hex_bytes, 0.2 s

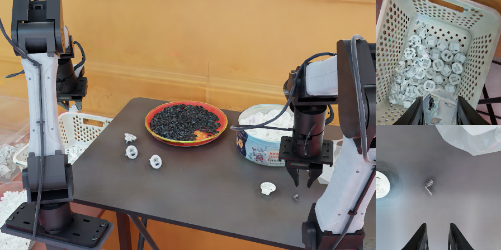R 239 577 743, 8 99 12, 96 -5 -26, 21. L -333 623 1152, -1 93 36, 100 0 2, 32. Camera 648, 0 51 86, 100 0 0

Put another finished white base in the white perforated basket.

80480178182184579BC6379E7488B08007A97E8F80
